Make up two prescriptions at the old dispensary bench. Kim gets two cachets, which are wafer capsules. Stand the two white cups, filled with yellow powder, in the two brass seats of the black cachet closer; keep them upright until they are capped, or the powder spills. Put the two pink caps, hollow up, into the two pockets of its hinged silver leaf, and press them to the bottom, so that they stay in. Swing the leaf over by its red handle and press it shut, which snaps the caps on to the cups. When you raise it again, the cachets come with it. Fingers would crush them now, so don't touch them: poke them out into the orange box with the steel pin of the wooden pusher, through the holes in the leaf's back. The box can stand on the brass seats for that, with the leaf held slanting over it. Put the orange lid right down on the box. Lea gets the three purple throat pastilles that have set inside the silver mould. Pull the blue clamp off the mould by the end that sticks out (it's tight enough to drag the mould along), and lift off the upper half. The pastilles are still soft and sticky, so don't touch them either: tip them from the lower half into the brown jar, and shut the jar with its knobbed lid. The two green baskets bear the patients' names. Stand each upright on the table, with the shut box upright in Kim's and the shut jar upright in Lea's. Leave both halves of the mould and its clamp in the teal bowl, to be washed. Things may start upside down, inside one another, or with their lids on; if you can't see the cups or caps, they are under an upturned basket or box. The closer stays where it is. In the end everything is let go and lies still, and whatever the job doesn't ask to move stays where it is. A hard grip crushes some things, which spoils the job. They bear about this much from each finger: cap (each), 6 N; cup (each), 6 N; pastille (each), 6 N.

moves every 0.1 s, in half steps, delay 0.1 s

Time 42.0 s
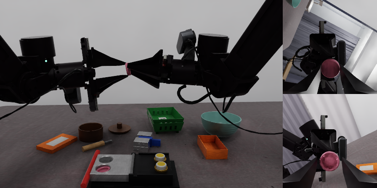C513 R492516391401496510507543590038 L490522391597491525481412543029

hold
R498502502
hold
hold
R500498500500498502489
R500498500500498502489
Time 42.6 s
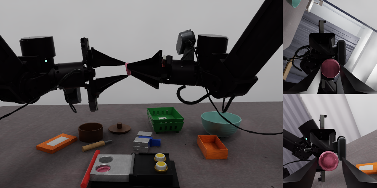C513 R492517392401496510507543590034 L490522391597491525481412543029

R500498500502498500493
hold
hold
hold
hold
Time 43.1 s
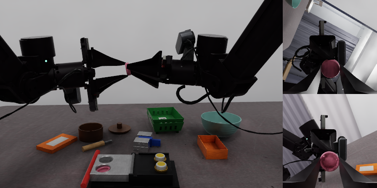C513 R492516392400496509506543590029 L490522391596491525481412543029

hold
hold
hold
L500500500500500500510
L500500500500500500510
L500500502500500500506
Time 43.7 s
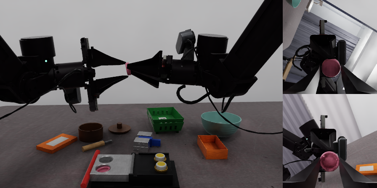C513 R492516392400496509506543590029 L490522391597491525481412543035

hold
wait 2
L482502499
L466502494
L457502490
L457502488
